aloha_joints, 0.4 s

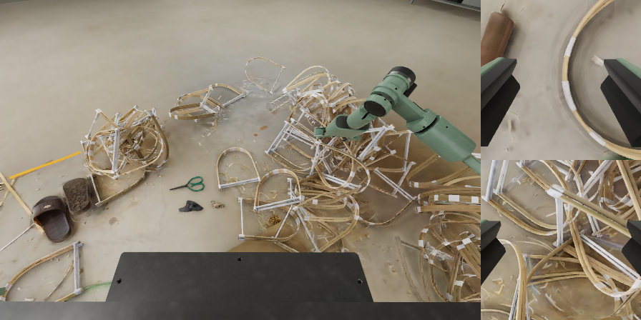R joints 151 -56 -129 -91 39 95 56, 725 -337 318, 56 -8 -82, -14 -99 0, 75. L joints 135 51 -77 -76 29 3 -99, 263 802 62, 41 8 -91, 21 -98 1, 56. Torso joints 16. Base. Camera 106 -1 899, 66 0 -75, 0 -100 0
[2.361, 0.892, -1.336, -1.335, 0.510, 0.047, -1.722, 0.74, 2.634, -0.980, -2.246, -1.585, 0.679, 1.654, 0.979, 1.00, 0.016, 0.000, 0.000, 0.000]

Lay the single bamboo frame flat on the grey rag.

[2.295, 0.939, -1.322, -1.253, 0.517, 0.018, -1.692, 0.77, 2.634, -0.980, -2.246, -1.585, 0.679, 1.654, 0.979, 1.00, 0.016, 0.000, 0.000, 0.000]
